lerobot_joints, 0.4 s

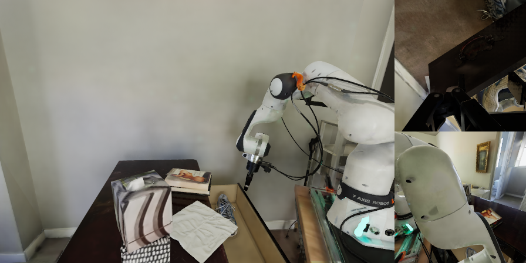R joints -48 60 -2 -102 41 153 -88, 369 -416 -131, 16 23 -96, -3 97 22, 57. Camera 294 672 513, 34 -90 -27, -93 -36 4
{"j1.pos": -48.3, "j2.pos": 59.9, "j3.pos": -2.4, "j4.pos": -102.2, "j5.pos": 41.0, "j6.pos": 152.8, "j7.pos": -87.7, "grip.pos": 64}

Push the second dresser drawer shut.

{"j1.pos": -52.6, "j2.pos": 61.2, "j3.pos": -4.6, "j4.pos": -101.7, "j5.pos": 45.5, "j6.pos": 145.3, "j7.pos": -76.1, "grip.pos": 65}
